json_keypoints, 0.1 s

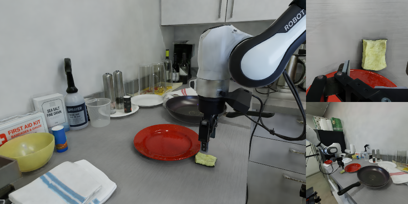R 519 78 70, -2 0 -100, 1 100 0, 85. Camera 422 594 387, 47 -82 -33, -87 -49 -2
{"arm": {"points": [521.4, 78.6, 190.2, 518.5, 25.7, 70.5, 519.8, 130.4, 69.9]}}

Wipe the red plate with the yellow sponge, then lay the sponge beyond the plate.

{"arm": {"points": [531.5, 79.1, 190.0, 530.0, 26.2, 70.2, 530.9, 131.0, 69.8]}}
